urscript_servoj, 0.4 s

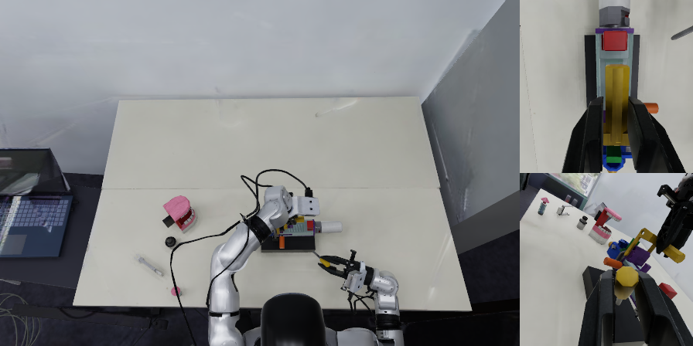R joints 5 -32 -9 -7 25 -33 72, 217 -110 149, 33 94 0, 79 -27 55, 14. L joints -113 21 -89 40 -45 44 -71, 331 -31 172, -1 -31 -95, -100 2 0, 16. Camera -9 57 1138, 45 0 -89, -2 -100 -1
servoj([0.0801, -0.5524, -0.1597, -0.1253, 0.4368, -0.5683, 1.2561]) # right
rq_move(212) # right
servoj([-1.9724, 0.3672, -1.5473, 0.6907, -0.7773, 0.7749, -1.2385]) # left
rq_move(206) # left

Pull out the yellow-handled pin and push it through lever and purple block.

rq_move(255) # right
servoj([-1.9257, 0.3688, -1.5419, 0.6642, -0.7861, 0.7739, -1.1842]) # left
rq_move(255) # left
